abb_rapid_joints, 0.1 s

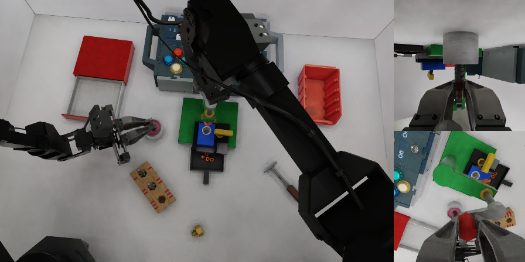R joints 37 34 -39 -1 95 103, 409 21 267, -1 -1 -100, -91 -42 1, 18. L joints 7 38 43 73 -70 -9, 372 150 73, 44 -85 -29, 89 46 0, 10. Camera 154 16 774, 29 1 -96, 9 -100 1
T_ROB_R: MoveAbsJ [37.3,34.4,-39.2,-1.1,95.4,103.1], vmax, fine, tool0;
T_ROB_R: g_MoveTo 17.6;
T_ROB_L: MoveAbsJ [7.1,38.2,42.7,72.7,-70.4,-8.8], vmax, fine, tool0;
T_ROB_L: g_MoveTo 10.0;

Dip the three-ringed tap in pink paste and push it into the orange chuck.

T_ROB_R: MoveAbsJ [34.9,31.3,-33.9,-1.1,92.6,100.2], vmax, fine, tool0;
T_ROB_R: g_MoveTo 0.0;
T_ROB_L: MoveAbsJ [4.5,30.2,46.0,71.4,-68.3,-13.5], vmax, fine, tool0;
T_ROB_L: g_MoveTo 0.0;
